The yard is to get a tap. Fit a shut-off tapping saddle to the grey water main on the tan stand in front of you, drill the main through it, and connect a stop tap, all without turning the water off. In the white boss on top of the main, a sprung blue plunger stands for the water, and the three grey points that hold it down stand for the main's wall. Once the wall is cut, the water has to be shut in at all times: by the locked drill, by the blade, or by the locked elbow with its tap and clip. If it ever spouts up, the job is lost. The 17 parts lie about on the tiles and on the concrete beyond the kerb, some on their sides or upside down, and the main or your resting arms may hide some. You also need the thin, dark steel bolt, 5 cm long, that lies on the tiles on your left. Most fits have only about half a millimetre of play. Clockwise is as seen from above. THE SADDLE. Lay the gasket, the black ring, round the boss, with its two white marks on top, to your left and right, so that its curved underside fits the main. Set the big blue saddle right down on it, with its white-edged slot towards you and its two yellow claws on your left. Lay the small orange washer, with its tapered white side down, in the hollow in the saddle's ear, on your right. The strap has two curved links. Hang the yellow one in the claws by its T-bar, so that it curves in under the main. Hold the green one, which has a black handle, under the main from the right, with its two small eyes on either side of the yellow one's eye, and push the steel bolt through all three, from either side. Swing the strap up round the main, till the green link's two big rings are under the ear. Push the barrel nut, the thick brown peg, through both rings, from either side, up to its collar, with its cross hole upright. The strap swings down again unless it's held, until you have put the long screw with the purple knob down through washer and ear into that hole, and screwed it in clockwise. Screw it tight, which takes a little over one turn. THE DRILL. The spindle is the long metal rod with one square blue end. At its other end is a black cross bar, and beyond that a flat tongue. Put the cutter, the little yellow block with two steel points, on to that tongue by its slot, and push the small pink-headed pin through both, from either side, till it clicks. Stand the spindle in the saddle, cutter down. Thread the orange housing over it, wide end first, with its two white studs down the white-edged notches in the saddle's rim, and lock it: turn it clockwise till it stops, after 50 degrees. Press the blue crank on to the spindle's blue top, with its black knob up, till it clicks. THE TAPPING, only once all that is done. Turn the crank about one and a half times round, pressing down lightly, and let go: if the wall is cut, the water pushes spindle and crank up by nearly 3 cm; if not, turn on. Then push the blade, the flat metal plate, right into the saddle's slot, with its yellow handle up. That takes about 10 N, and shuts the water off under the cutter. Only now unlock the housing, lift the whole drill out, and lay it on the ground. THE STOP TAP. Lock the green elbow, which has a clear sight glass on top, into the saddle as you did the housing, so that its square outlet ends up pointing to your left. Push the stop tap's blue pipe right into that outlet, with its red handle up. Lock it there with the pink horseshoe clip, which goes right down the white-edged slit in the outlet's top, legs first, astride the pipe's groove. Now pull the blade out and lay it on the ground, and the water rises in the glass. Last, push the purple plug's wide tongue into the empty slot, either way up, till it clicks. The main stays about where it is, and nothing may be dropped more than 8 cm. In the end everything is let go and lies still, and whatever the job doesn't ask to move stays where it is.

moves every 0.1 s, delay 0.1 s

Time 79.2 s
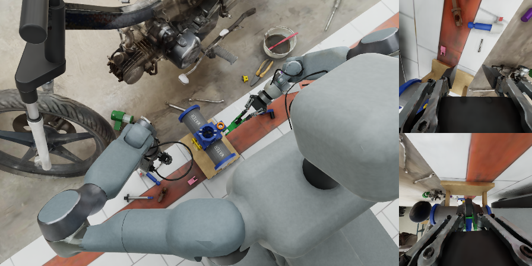C575 R538821347433550445565503424016e633708366 L463818308517598496415517550059e426685246

R488528497498506497490e488524486 L482543499500502513500e508518527
R481521490499503499490 L482543499501502513500
R477515485 L488526496500500508500
R477513484 L498510495e501498514
R480508485 L498501500e498489516
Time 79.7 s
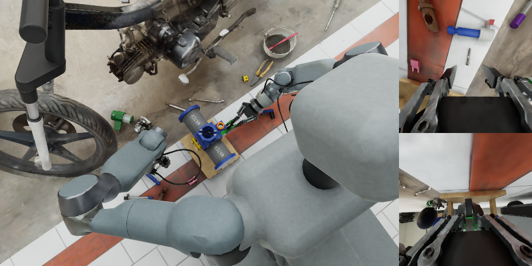C575 R530833344431551449559497419016e626717361 L456836308498600496414501552059e429693256

R481504486 L497499501
R482501486 L497500499
R480500484
R487499489 Le499493511
R495499495 Le499493511
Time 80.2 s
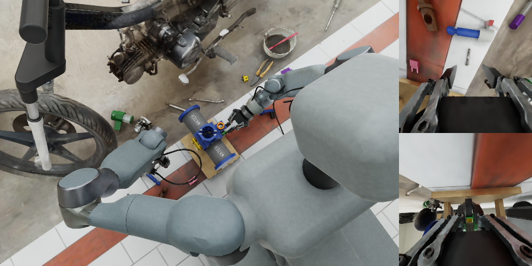C575 R521835337431552449558497419016e622720360 L456836308498600496414500552059e429691260

L497499500
hold
hold
hold
L500506498502505498460
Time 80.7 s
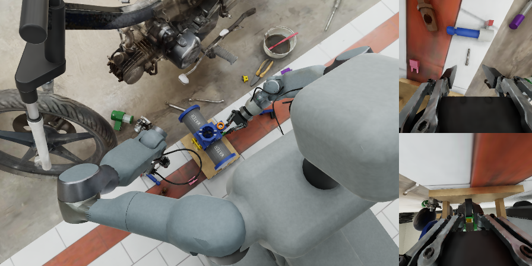C575 R520835336431551449559497419016e621721360 L455836308498600496415500552059e429689262

L500512497504510496460
L498510494502507498469
L497508495501504499487e501496509
L499508499502505498500e501496510
L497509497502505499500
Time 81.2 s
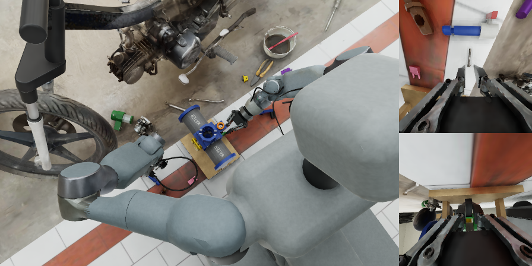C575 R520835336431552449559498419016e621721360 L456840307502600501421501561019e429688264

L497506498501503499500
L500506498
L500507499
L501507499
L500505499
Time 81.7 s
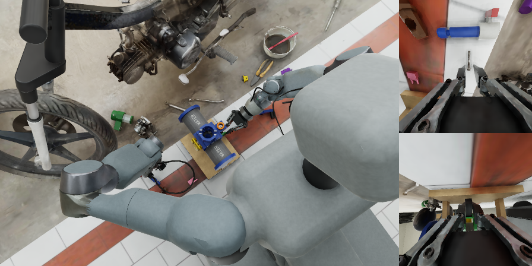C575 R520835336431552449559498419016e621721360 L456843307504600502423501564018e429689265

L500504500e502500507
L500504500e502499508
L499502501500501501482
L498501501501500501482
L500500500500500500490
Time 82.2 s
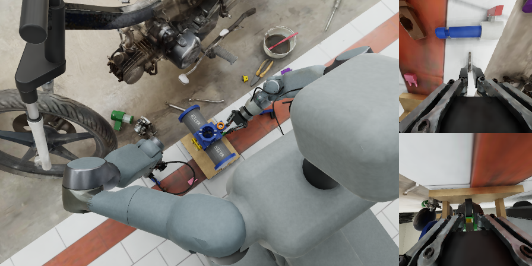C575 R520835336431552449559498419016e621721360 L456844307503600503424501565008e430689267

L501500499500500499495
L500500499500500500495
L499500499500500500495
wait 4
L499488499
L499476500
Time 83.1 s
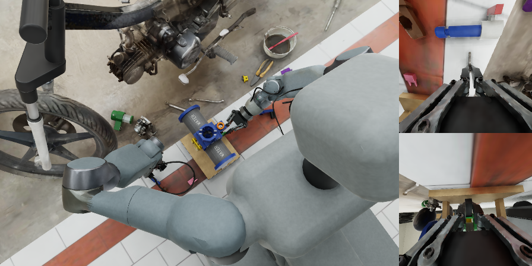C575 R520835336431552449559498419016e621721360 L456844307504600503424501565006e429688267

L502468500500498498495
L507466498499496495495
L516477492497486484495
L524487490495478475495
L518495492494474474495
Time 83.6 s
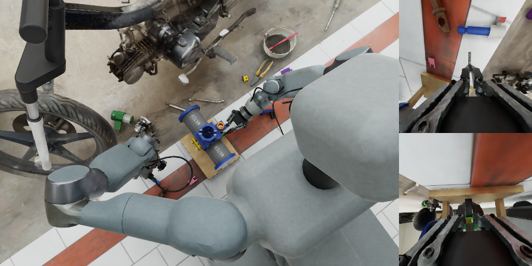C575 R520835336431552449559498419016e621721360 L462831304521598501417517553006e426681259

L517499495494474474495
L516501498494475475495
L514503500494475475495
L512504505495476476495
L512505507494478478495
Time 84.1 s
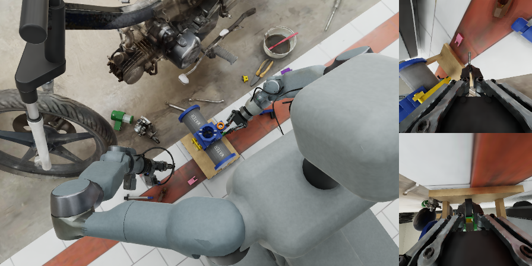C575 R520835336431552449559498419016e621721360 L473828303564576511423563510006e427689253

L511504512494479478495
L511502516495479478495
L509502520495479479495
L509500522494478478495
L507497527494479478495
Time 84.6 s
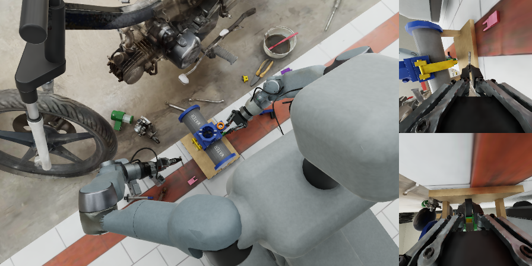C575 R520835336431552449559498419016e621721360 L481826311582546534459589479006e437707255

L506496529495480479495
L505499534498485486495
L507501535501489490495
L514508533505495497495
L521519524507499504495
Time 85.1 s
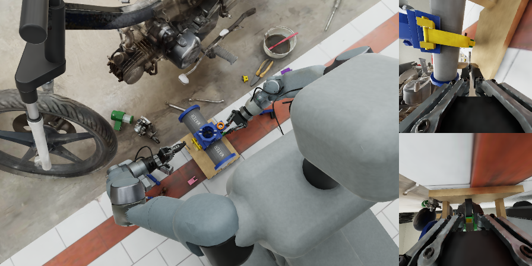C575 R520835336431552449559498419016e621721360 L485824328580524555493595470006e451723260

L518509515510502508495
L513497509512503509495
L505491506508501505495
L505494504
L504498502
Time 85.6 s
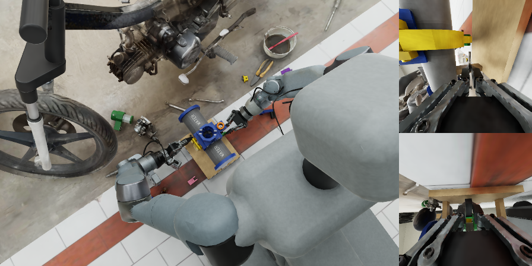C575 R520835336431552449559498419016e621721360 L492826334579525556481597484006e454725262

L500499502
L500499502
hold
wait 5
R498498498
R496495496501500499490
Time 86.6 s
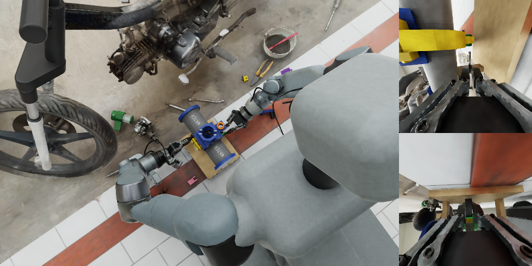C575 R520835336431552449559498419016e621721360 L492826334579524557482597484006e453725262

R493496495
R491497495
R492499494
R494499492
R495499493e494497505
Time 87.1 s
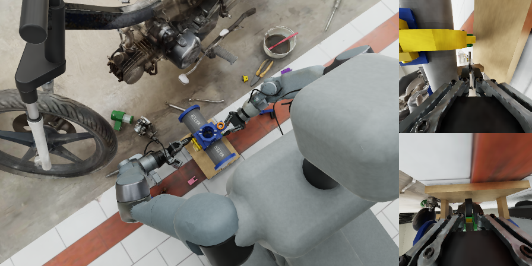C575 R517834334432553449558498419016e621720360 L492826334579524557482597484006e453725262

R495499494e493497506
R494499496
R492499497
R493499497
R494500497
